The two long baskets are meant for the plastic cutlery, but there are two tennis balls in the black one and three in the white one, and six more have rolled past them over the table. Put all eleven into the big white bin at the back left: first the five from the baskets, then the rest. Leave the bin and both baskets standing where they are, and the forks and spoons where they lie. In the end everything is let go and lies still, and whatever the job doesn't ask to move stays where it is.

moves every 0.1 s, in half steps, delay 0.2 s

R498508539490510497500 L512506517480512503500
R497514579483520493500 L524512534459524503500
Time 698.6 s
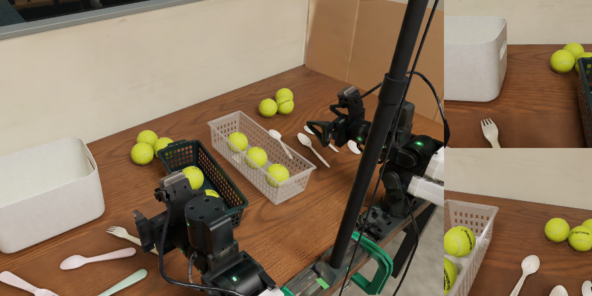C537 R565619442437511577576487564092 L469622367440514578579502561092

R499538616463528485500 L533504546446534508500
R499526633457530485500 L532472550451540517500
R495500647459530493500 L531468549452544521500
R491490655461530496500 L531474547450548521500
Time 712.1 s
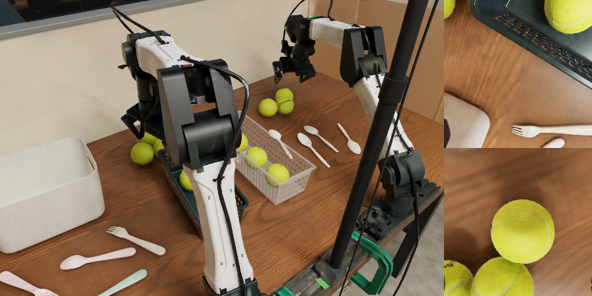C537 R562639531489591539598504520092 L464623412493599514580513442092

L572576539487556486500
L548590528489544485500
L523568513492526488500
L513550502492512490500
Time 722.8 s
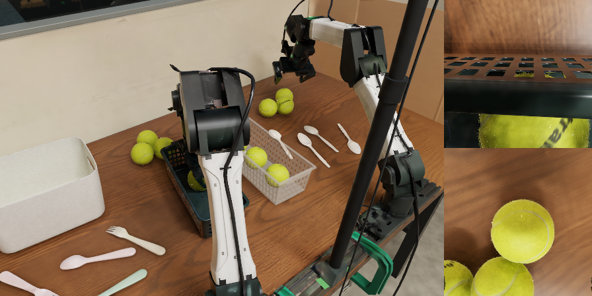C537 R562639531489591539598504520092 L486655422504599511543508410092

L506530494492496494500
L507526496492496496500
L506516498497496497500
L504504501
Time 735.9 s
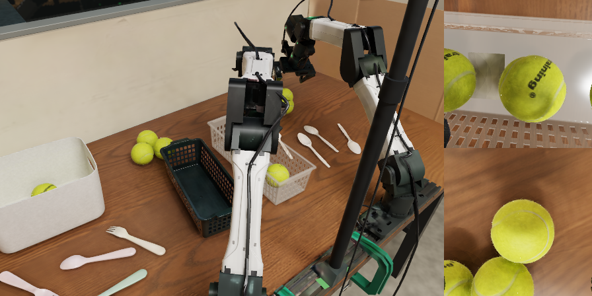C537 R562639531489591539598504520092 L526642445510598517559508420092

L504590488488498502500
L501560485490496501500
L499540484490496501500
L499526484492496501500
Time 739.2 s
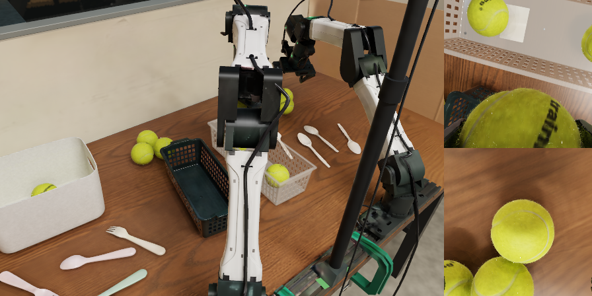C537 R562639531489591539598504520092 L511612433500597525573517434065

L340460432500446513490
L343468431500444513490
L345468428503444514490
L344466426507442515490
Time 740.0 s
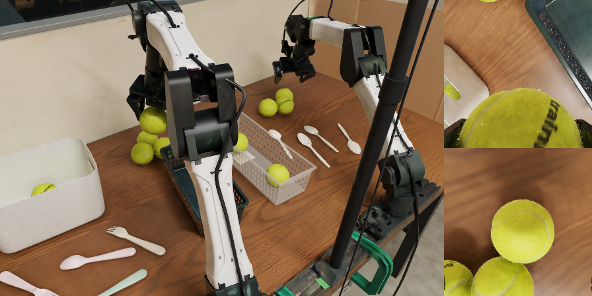C537 R562639531489591539598504520092 L459609414478597512596523485065

L341468436515446526490
L340474440514448529490
L338480439512448530490
L338488439512450530490
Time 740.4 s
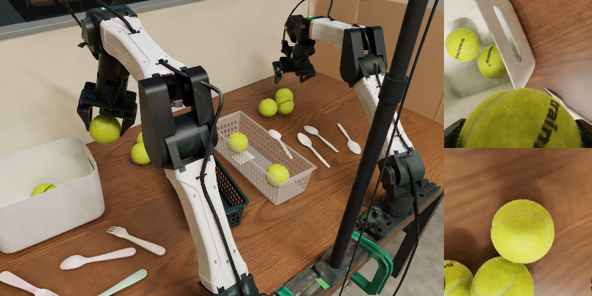C537 R562639531489591539598504520092 L433608403467594508594532515065

L337492437512450530490
L348514440509454527490
L356534443506458523490
L389574453498466513490
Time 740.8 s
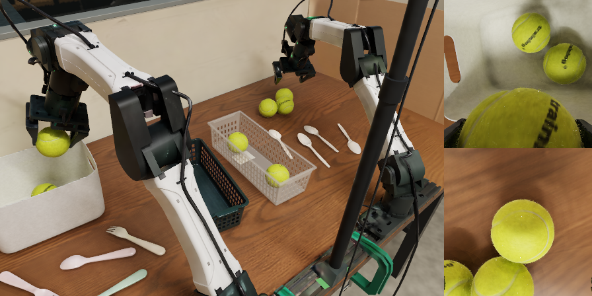C537 R562639531489591539598504520092 L407610394454589502582541540065

L413602462494472506490
L446614472490480501490
L469626477489484498490
L482614479490488497490
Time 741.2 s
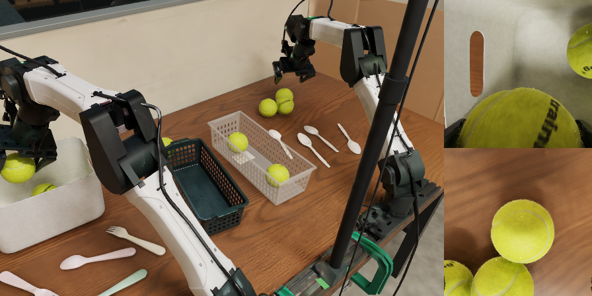C537 R562639531489591539598504520092 L389625389450586494572545553065

L485596480494490500490
L485572480494492502490
L485560480496492501490
L487536479497494503490
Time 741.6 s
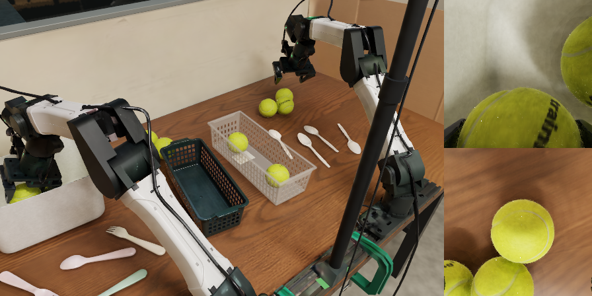C537 R562639531489591539598504520092 L387646388453587489571545554065

L489516480497494503490
L495508487
L497504492
L498504494
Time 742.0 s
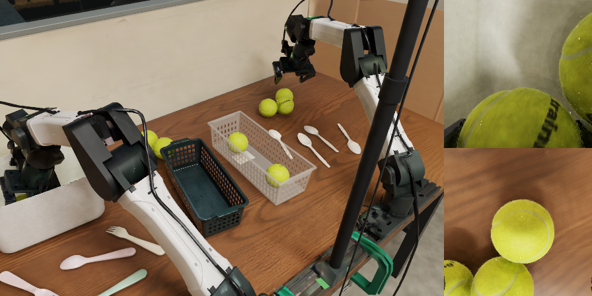C537 R562639531489591539598504520092 L386651386453587487570546554065

L498504494
L498504494
L499502496
L497502499502498499514
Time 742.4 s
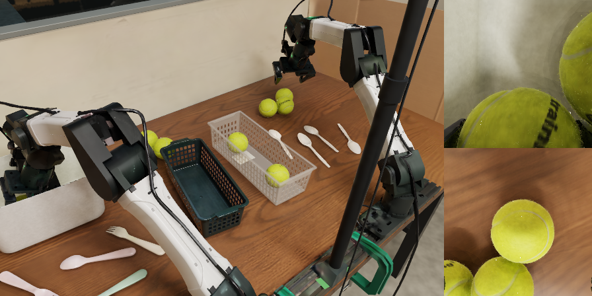C537 R562639531489591539598504520092 L386651385452587486570547554065

L499500503502500499513
L499500503502500499512
L503500508
L503500508
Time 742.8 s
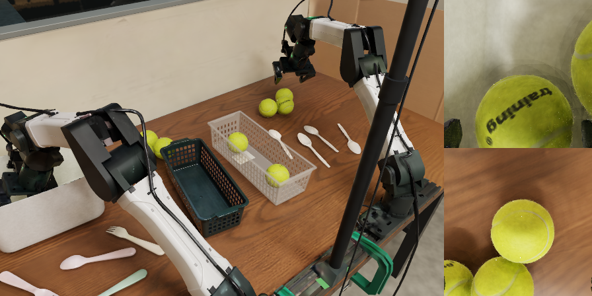C537 R562639531489591539598504520092 L385651384452586484568548555076

L502500506
L504468507
L509434508504502499500
L520394514518508498500
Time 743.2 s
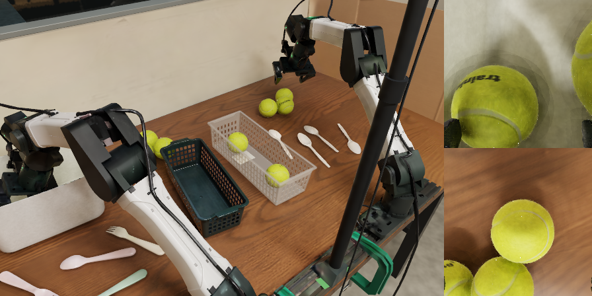C537 R562639531489591539598504520092 L385651384452586484568548555077

L524362521532512500500
L546334524543518496515
L561314530552524497515
L577326527549526496508
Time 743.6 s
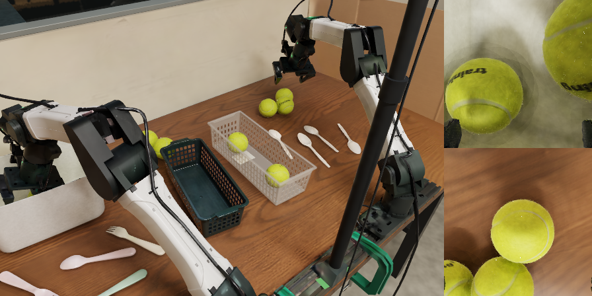C537 R562639531489591539598504520092 L390645386460591492574538556081

L590354522543530490500
L568408513527524491500
L541446507516516497500
L520468497506510500500
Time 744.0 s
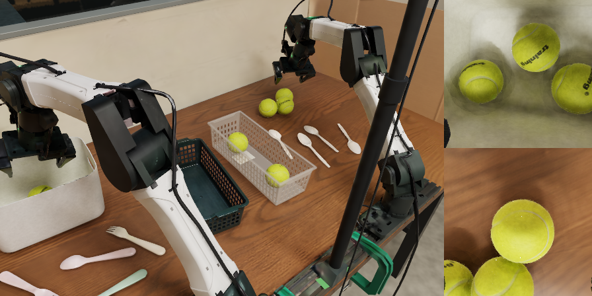C537 R562639531489591539598504520092 L400622391464591518580521556092

L514472491501506504500
L508464491500506506500
L507464489500504506500
L505464490501504508500
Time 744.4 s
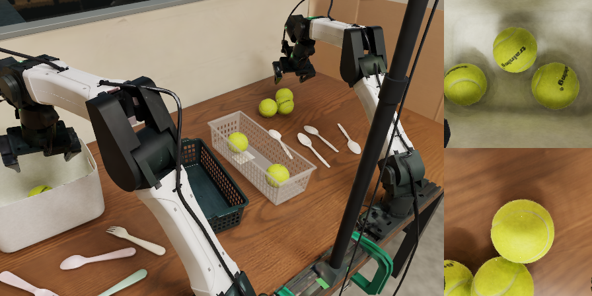C537 R562639531489591539598504520092 L403621392468592524583515554092

L502468493503502508500
L500482494
L497500497
L497510497
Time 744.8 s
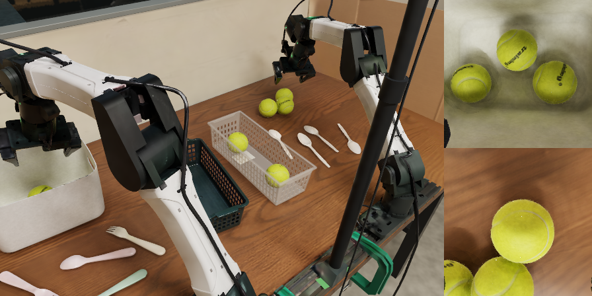C537 R562639531489591539598504520092 L405616392465590525584517552092

L497510499
L497510499
L497510499
L497510499
L497508499
L498506501
L498506501
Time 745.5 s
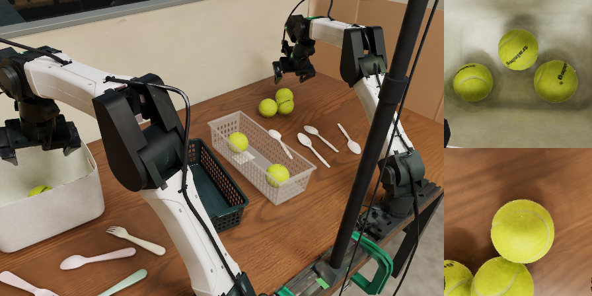C537 R562639531489591539598504520092 L405615391465590525584518552092

L498506501
L498506501
L498506501
L499506503
L499506503
L499506503
L499506503
L499504503
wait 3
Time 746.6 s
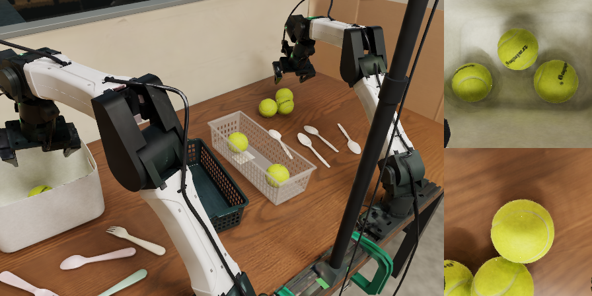C537 R562639531489591539598504520092 L404616391466591525584517552092

hold
L536498519498512501500
L574498538498522501500
L617498557494536502500
L643476572498546507500
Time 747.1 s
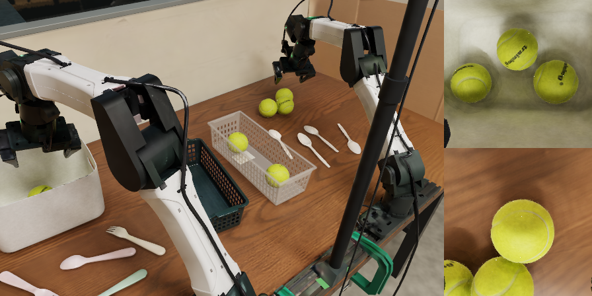C537 R562639531489591539598504520092 L406619392467591524585517551092

L648456574499552511500
L646456569500552513500
L645468565499554511500
L646476564497554510500
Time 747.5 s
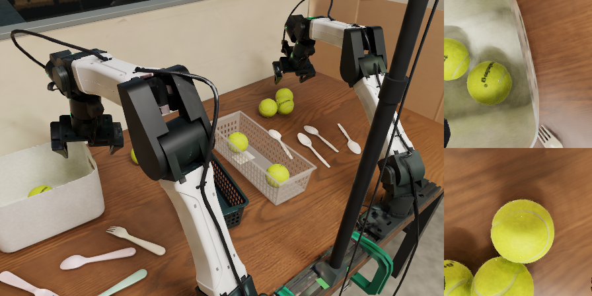C537 R562639531489591539598504520092 L428621405475593528594517529092

L644478563495556510500
L644476563498558511500
L645476559498558511500
L642478557496556512500
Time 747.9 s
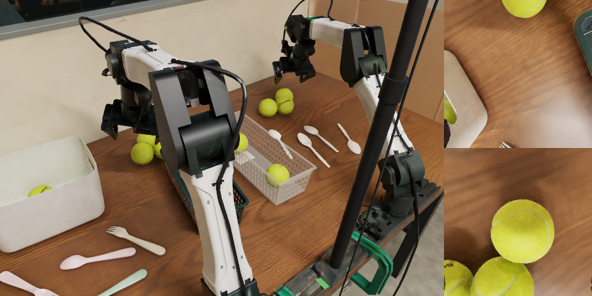C537 R562639531489591539598504520092 L452621418482593532598520499092

L641480560496556512500
L636480570498556511500
L635490574498554511500
L637496574497554510500
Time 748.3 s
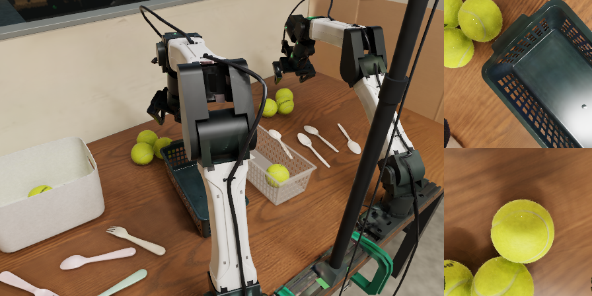C537 R562639531489591539598504520092 L478620428489593534592522468092

L633506575499550511500
L628514579499548511500
L603542573499540509500
L581566570499532509500
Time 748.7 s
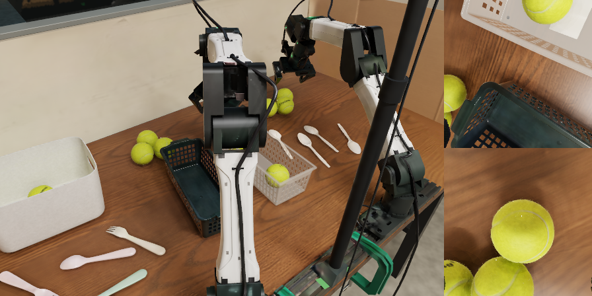C537 R562639531489591539598504520092 L501623441496594534578524443092

L542576555501522508500
L519574549503514508500
L507538527502508506500
L504512511501506504500
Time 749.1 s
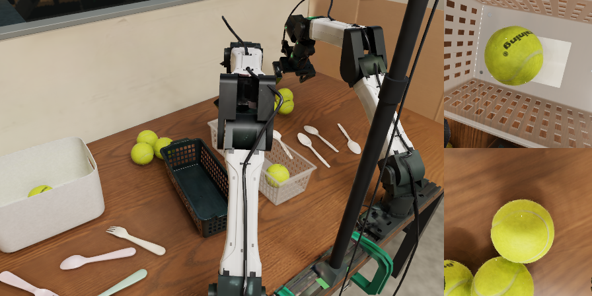C537 R562639531489591539598504520092 L513636452499595533568525431092

L504490507503504503500
L507480508505504502500
L507480508505504502500
L507482508505504502500
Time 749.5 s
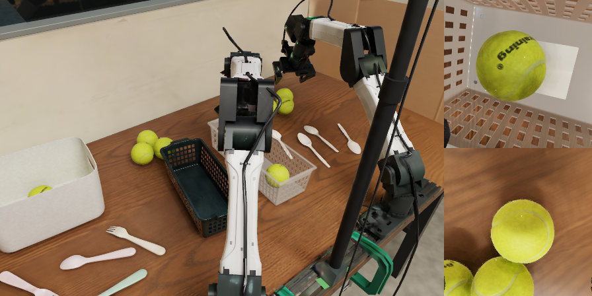C537 R562639531489591539598504520092 L513642453498595531567524430092

L506488504
L506492500
L504494501
L502496499
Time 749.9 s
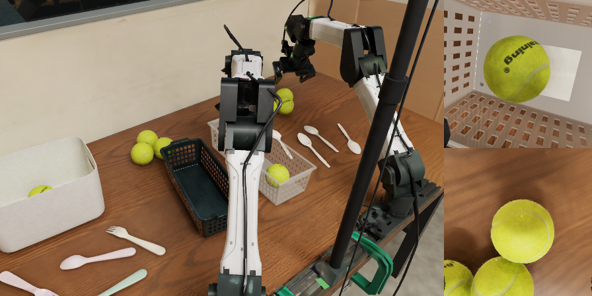C537 R562639531489591539598504520092 L514640455497594533566526429092

hold
hold
hold
L499532517
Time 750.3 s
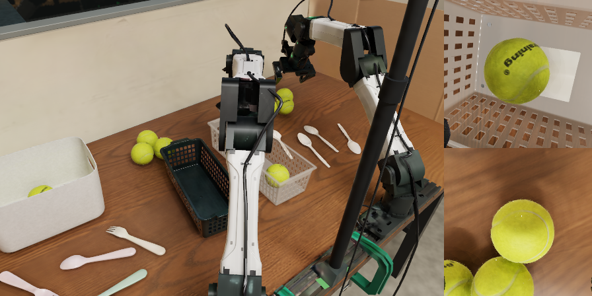C537 R562639531489591539598504520092 L514639455497594533565527429092

L501564535
L501590540
L498602532
L498586526
L496564527
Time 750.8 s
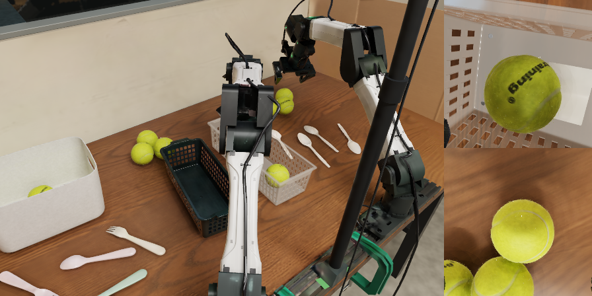C537 R562639531489591539598504520092 L514648459497594533565527429092

L496534520
L496518512
L496506508
L496504508
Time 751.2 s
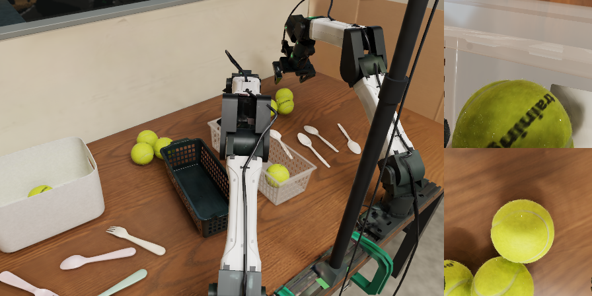C537 R562639531489591539598504520092 L515658462497595532565526428092

L496506506
L496506506
L497510503
L496510501
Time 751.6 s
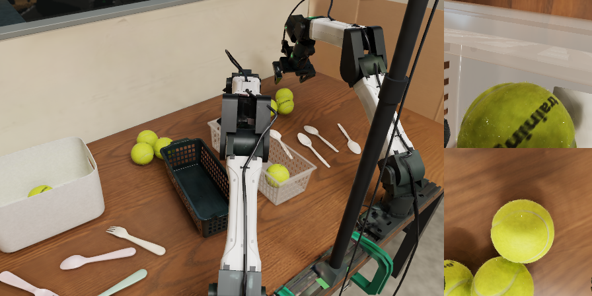C537 R562639531489591539598504520092 L515657463497594533565527429092

L497508499
hold
hold
hold
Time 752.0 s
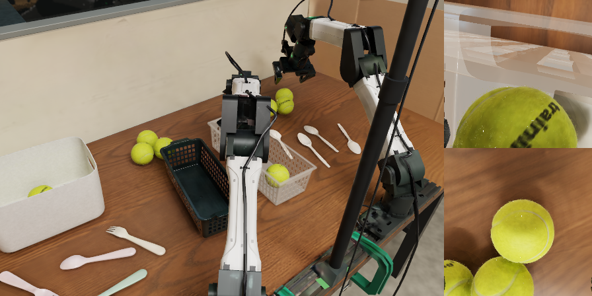C537 R562639531489591539598504520092 L515659463497594533565527429092

hold
L499500498500500500460
L499500498500500500460
L499500496500500500460
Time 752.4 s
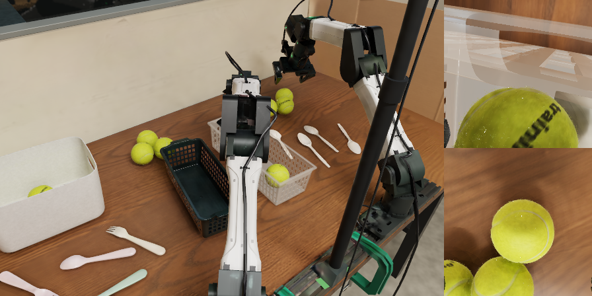C537 R562639531489591539598504520092 L515659463497594533565527429081

L501502496497500499460
L501502496497500499460
L501500496497500499460
L501456496510500499490
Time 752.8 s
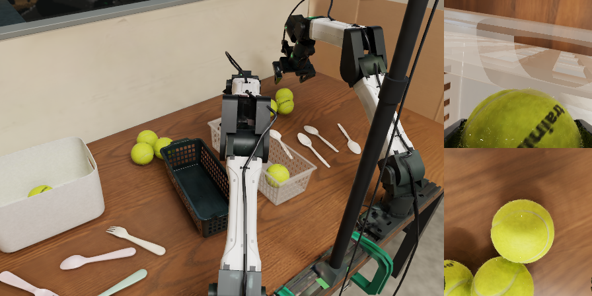C537 R562639531489591539598504520092 L514658464497594534565528429064

L501412497522500497490
L499356496525496492490
L498302505530494488490
L476274504534488482490
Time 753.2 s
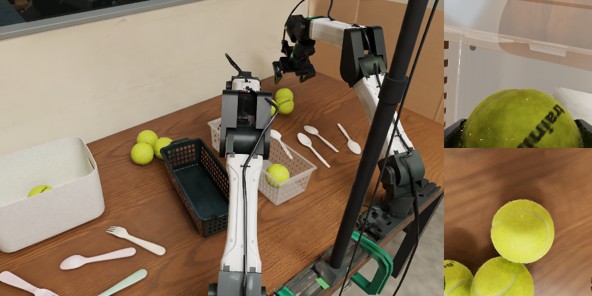C537 R562639531489591539598504520092 L514657462497593536565529429064

L453266503539480478490
L410296484532470476490
L382330468523464475490
L362376454514458474490
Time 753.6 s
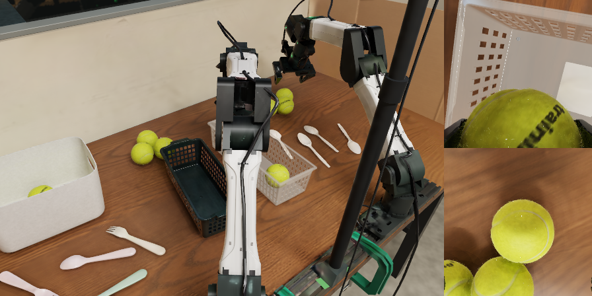C537 R562639531489591539598504520092 L509632460500590544570531436064

L355406448511456475490
L358420443510454473490
L362428437510454473490
L364432436514454474490
